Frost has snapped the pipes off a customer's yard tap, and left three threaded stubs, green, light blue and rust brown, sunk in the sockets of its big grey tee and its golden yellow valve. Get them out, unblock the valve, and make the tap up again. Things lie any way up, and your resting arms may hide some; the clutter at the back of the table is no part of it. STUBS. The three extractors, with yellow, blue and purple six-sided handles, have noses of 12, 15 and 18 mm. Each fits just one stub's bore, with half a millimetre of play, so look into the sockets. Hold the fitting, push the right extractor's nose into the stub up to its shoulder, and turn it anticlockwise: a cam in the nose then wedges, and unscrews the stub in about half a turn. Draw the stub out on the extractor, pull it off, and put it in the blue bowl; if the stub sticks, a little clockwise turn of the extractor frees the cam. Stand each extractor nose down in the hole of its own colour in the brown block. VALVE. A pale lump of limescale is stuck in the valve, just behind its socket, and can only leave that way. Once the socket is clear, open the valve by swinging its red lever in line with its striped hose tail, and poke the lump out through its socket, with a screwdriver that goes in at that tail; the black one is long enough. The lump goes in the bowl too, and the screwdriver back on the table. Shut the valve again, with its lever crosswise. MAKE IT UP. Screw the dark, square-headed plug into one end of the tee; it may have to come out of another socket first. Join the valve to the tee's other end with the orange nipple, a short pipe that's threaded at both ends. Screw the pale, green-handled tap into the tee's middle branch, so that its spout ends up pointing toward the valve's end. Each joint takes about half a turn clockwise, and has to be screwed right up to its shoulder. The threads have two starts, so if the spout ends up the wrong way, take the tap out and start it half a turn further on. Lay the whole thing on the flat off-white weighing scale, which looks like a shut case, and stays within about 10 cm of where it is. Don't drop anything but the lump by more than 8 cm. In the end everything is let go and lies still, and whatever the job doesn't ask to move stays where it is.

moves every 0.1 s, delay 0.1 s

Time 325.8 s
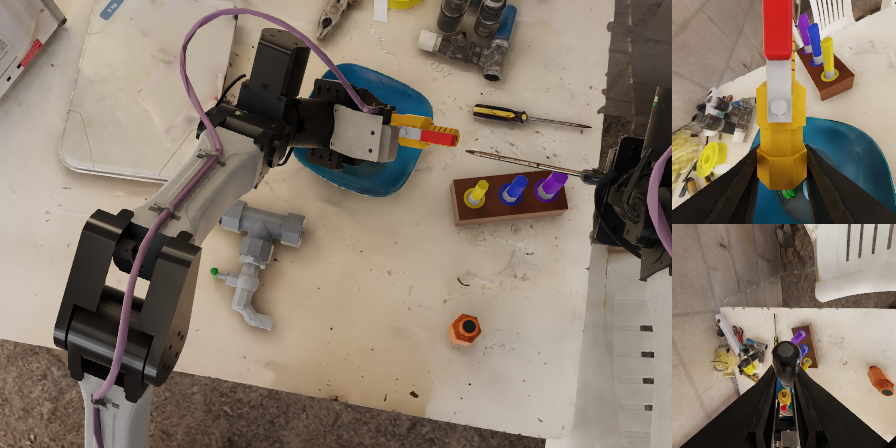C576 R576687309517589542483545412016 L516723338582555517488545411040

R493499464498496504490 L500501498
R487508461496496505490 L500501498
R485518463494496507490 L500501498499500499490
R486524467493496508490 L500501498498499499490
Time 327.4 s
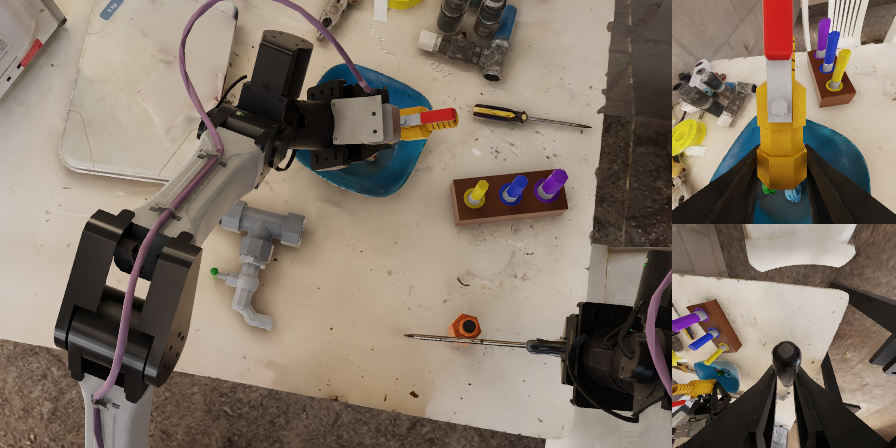C576 R562710267486598516490515402016 L516724337580558517506520402040

R484527485496499511490 L500492496488490501490
R482530486496499513490 L500490497487488500490
R480533484494499514490 L500490496487488500490
R480537495494499514490 L500489496486487500490
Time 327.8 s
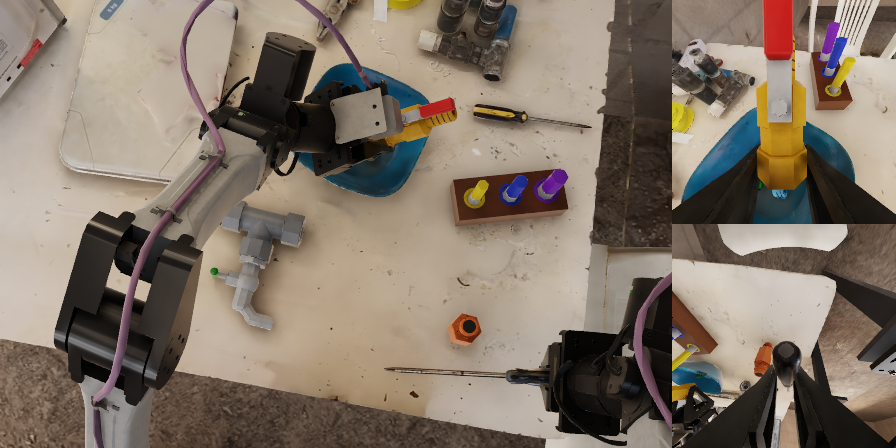C576 R558718260477597510492508401016 L516724336578560517516507401040

R480540509495499513490 L500490496485486501490
R482541516495500512490 L500491496486487501490
R483543517496501510490 L500492496484485501490
R485541516498501509490 L499490497484484501490
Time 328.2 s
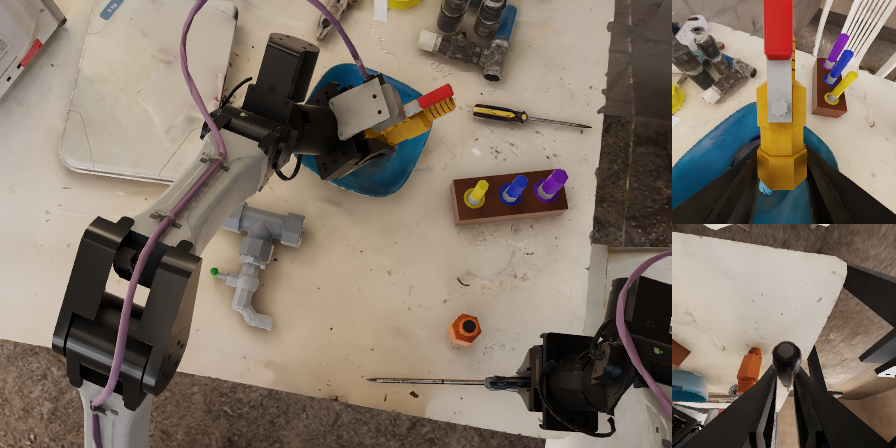C576 R554729260467594503493501400016 L516724335576563516527492404040

R488533512498502507490 L499489498487486501490
R491529507499503506490 L499488499487485501490
R492527503499503504490 L500487499486484500490
R493525500498503504490 L500487498484482500490
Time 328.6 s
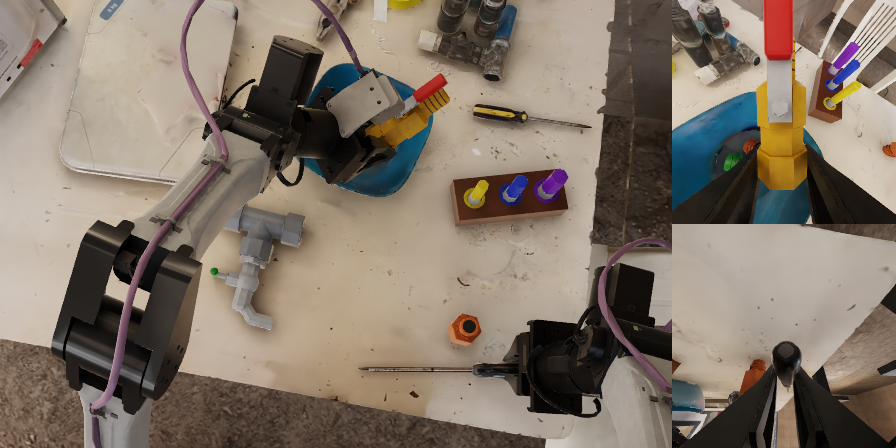C576 R552738264464593504494502400016 L515725334573566516542475413040

R493524498497503504490 L500486498483481500490
R493518498497503504490 L499485498482479500490
R493514497497503504490 L499485498482479500490
R494512496496502503490 L498485498482478501490
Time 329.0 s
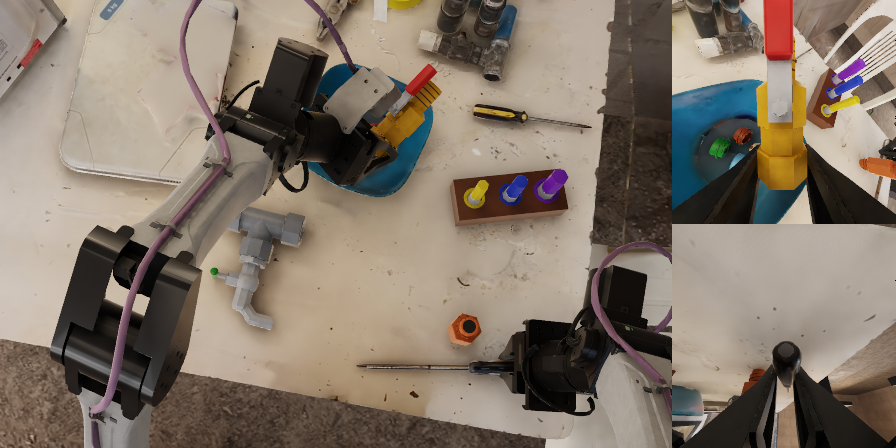C576 R552741265463593504494502400016 L515724332571569516554461426040

R495511495496502503490 L498485499483478501490
R495511494496502503490 L498485499483477501490
R495511494496502503490 L498486498483477501490
R496510493496502502490 L497486498483476501490
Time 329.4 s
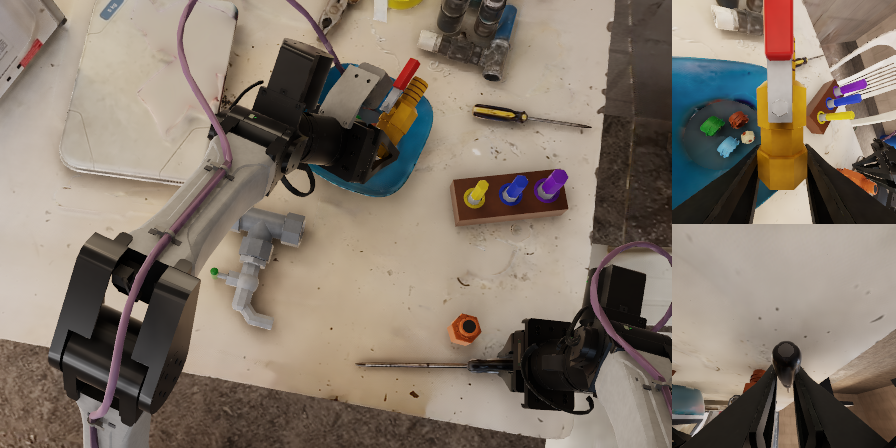C576 R551742265461592505494502400016 L514723331568572515567448448040

R497506495497502501490 L496486498484476501490
R499503497 L496485499485477501490
L496485499486477501490
L496486498486477502490
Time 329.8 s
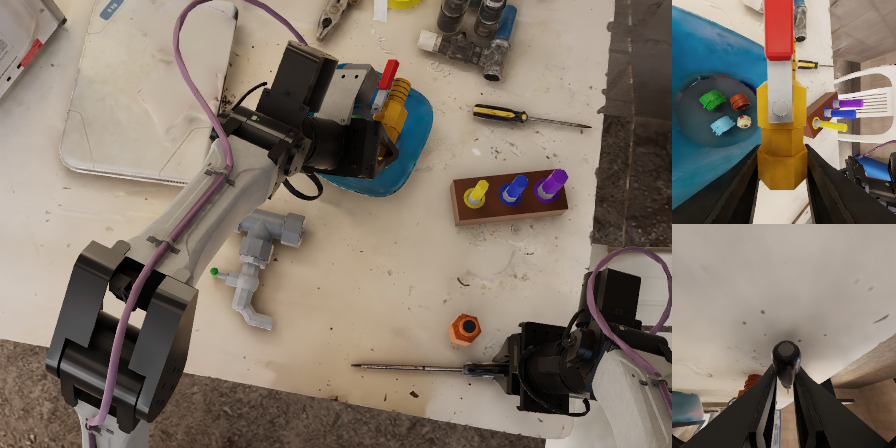C576 R550743264459591503492500400016 L514722329564575516576440474040

L496487498486477502490
L496487499489481502490
L496488501492484502490
L496488502497489502490
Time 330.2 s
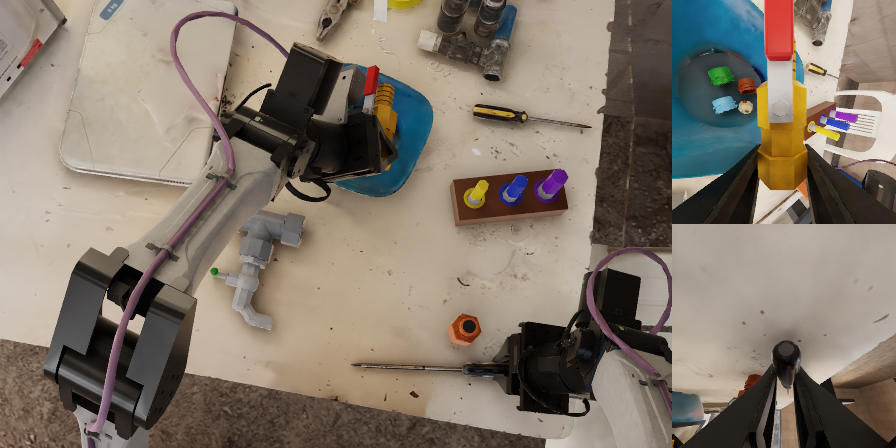C576 R550743264459591503491500400016 L513722327561578516579438502040

L497488502500494503490
L498488503502497503490
L498489502503498503490
L499489503503498503490
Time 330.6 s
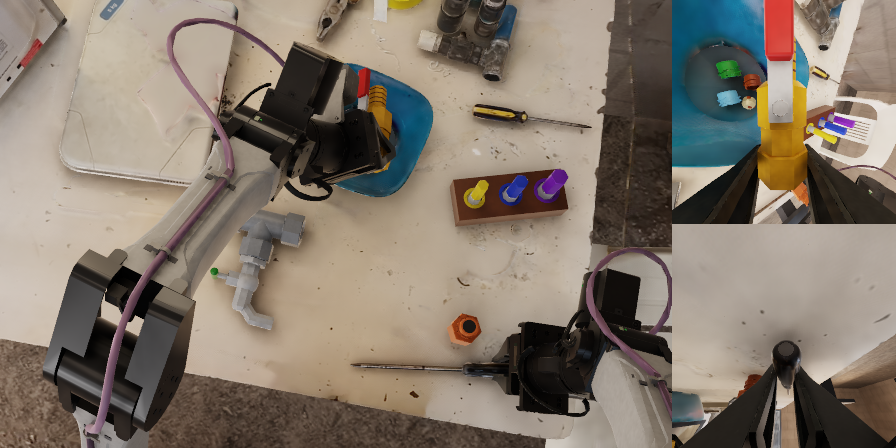C576 R550743264459591503491500400016 L513721327560578516579438507040

L499491503503499502490
L499493503503500501490
L499497502
hold
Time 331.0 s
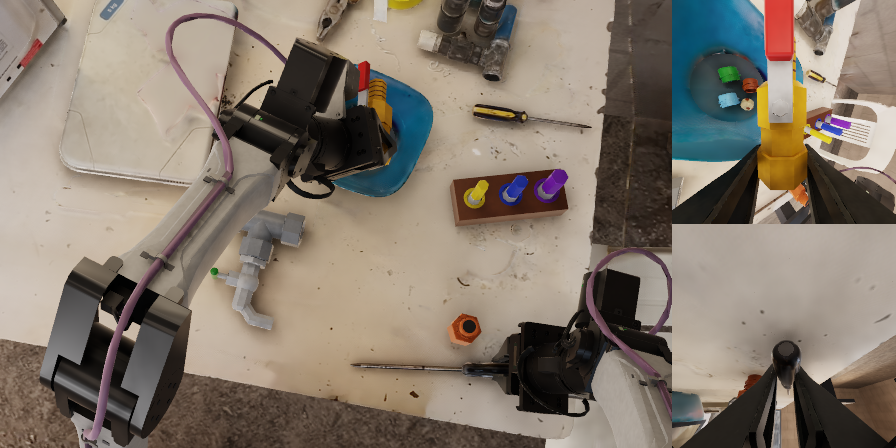C576 R550743264459591503491500400016 L513718328559579519579439506040

L499502500
L499502500
L500502499
L500502499
L500502499
hold
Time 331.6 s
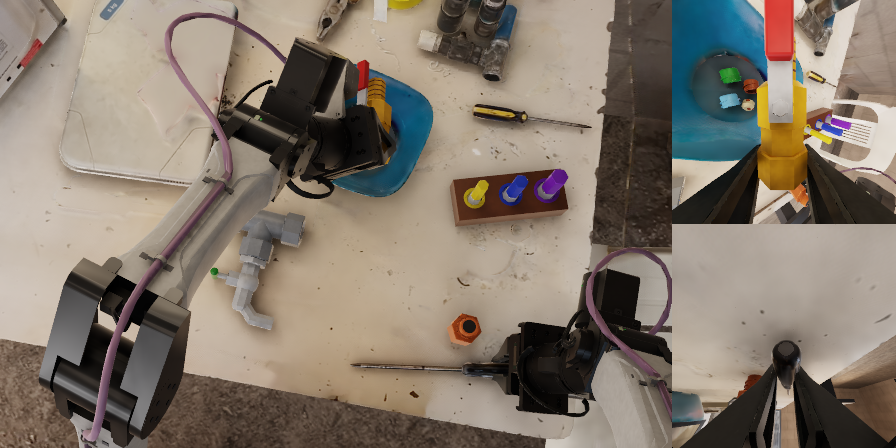C576 R550743264459591503491500400016 L512718328558579519580440506040

L500502499
hold
hold
R500500499499500500522
R500500499499500500522
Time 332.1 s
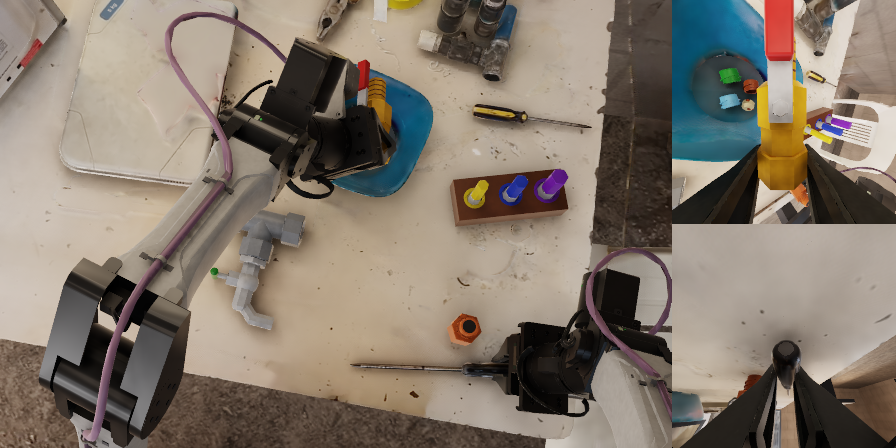C576 R550744264459591503492500400018 L512718328558579519580440505040

R500500500500500500518 L500502499
R500498502
R500498502
R500498502
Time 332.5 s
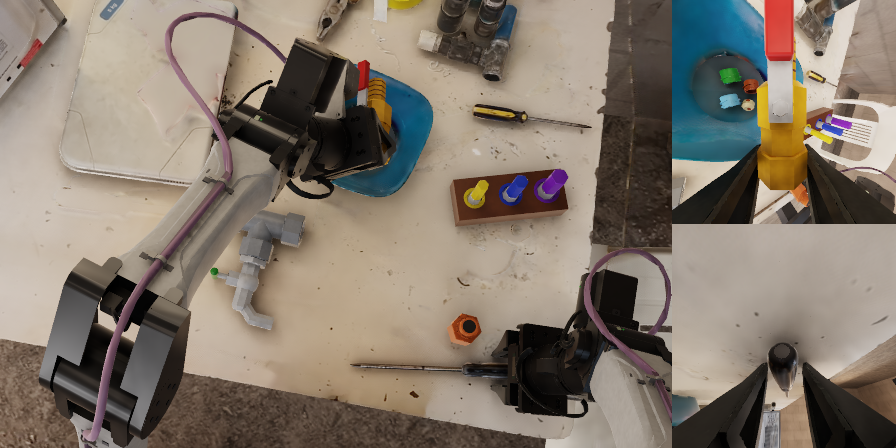C576 R550744263460591502492499400036 L512719328558579519580440506040

R501498502
R501497502
R504491502
R507484502
R511474502
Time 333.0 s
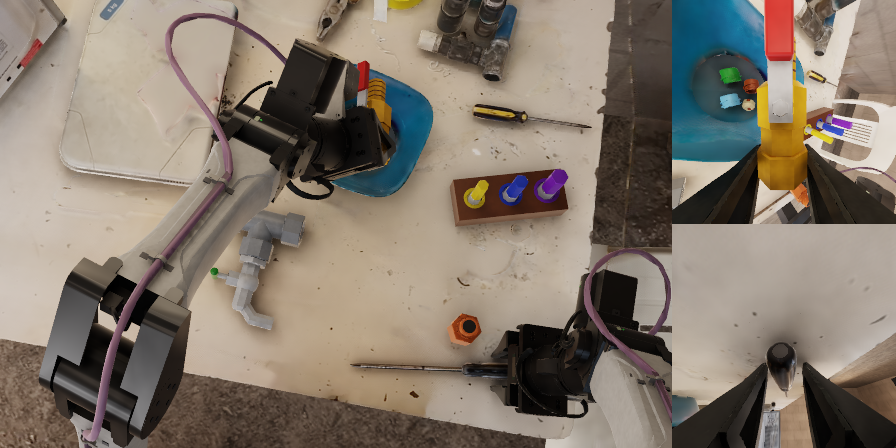C576 R550744262459591501492497400036 L512719328558579519580440505040

R515464506503498499500
R513464507504492498500
R508468504504487497500
R502477502505481496500
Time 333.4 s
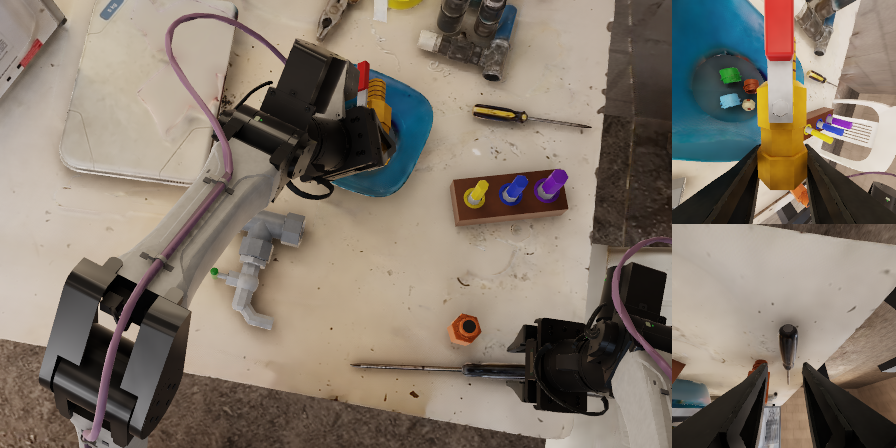C576 R554735264460592503494500400036 L512719328558579519580440505040

R499481502506477495500
R497483505508473494500
R497483509509472494500
R497483510510471494500
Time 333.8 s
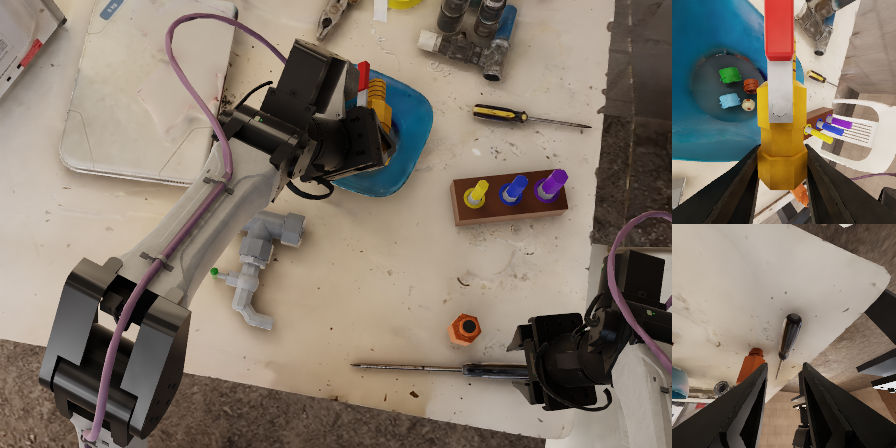C576 R553731264464593498514503401036 L512719328558579519580440505040

R498483510510471494500
R497483510510471494500
R497482510510471494500
R497482510509472495500
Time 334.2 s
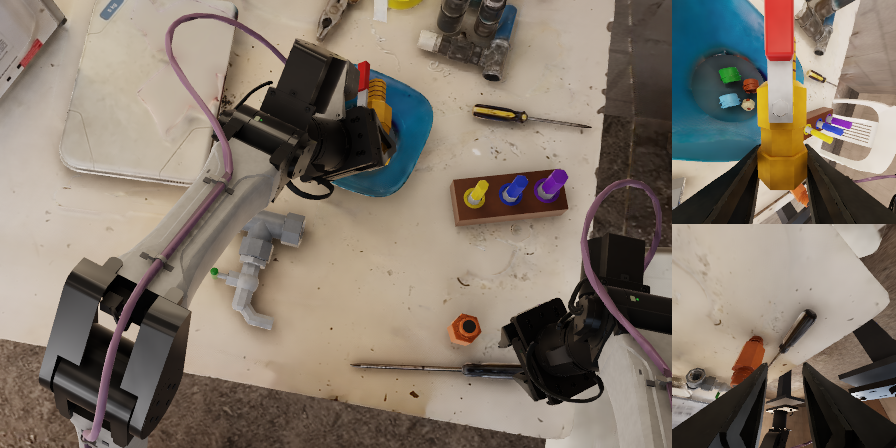C576 R551728266469595495541508409036 L512719328559579519580440505040

R497482510509472495500
R496482510509472495500
R496482509509471495500
R495484509509471495500
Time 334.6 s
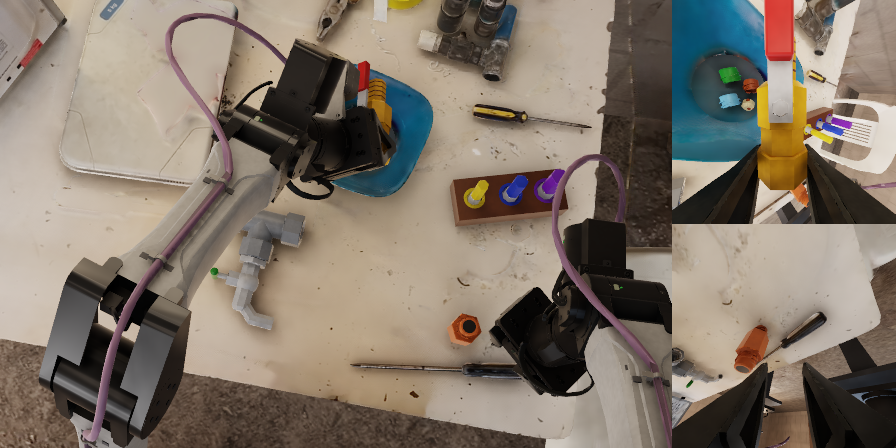C576 R549724268476597493567511427036 L512719328559579519580440505040

R495487510509471495500
R495490511509470495500
R495492512509470495500
R495493513509470495500
